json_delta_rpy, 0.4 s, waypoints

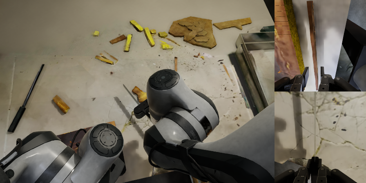R 258 -111 86, -20 -10 -97, 45 -89 0, 17. L 215 197 97, -3 37 -93, -100 -4 1, 28. Camera 147 21 772, 43 -8 -90, -19 -98 0

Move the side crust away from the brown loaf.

{"right": {"position": {"x": -0.2, "y": -12.6, "z": 10.3}, "rotation": {"roll": 0.5, "pitch": -0.8, "yaw": -16.6}, "grip": 0.00}, "left": {"position": {"x": 2.8, "y": 8.3, "z": -14.3}, "rotation": {"roll": 2.5, "pitch": -0.4, "yaw": 0.7}}}
